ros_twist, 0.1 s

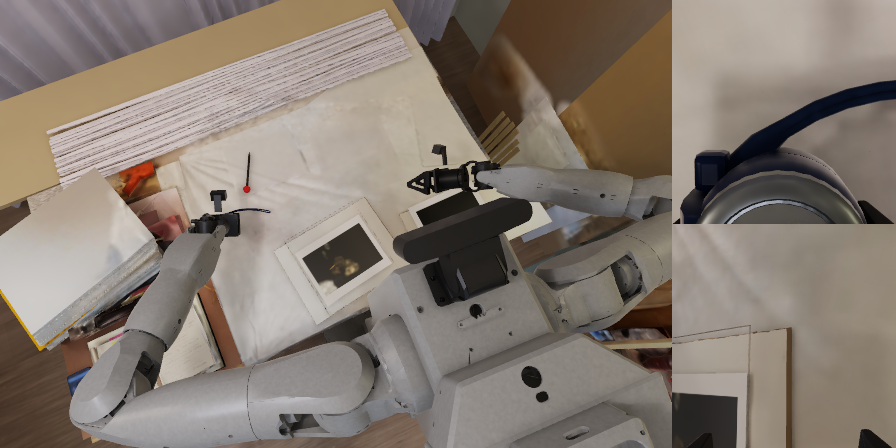R 403 -188 134, 40 68 -61, 14 -70 -70, 53. L 510 393 61, 34 -11 -93, -33 -94 0, 55. Camera 94 198 1228, 24 -10 -97, -36 -93 1

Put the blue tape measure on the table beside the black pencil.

right_twist: {linear: {x: 0.000, y: 0.000, z: 0.000}, angular: {x: 0.00, y: 0.00, z: 0.00}}
right_gripper: {position: 0.054}
left_twist: {linear: {x: 0.086, y: -0.109, z: -0.001}, angular: {x: 0.00, y: 0.00, z: 0.00}}
left_gripper: {position: 0.015}
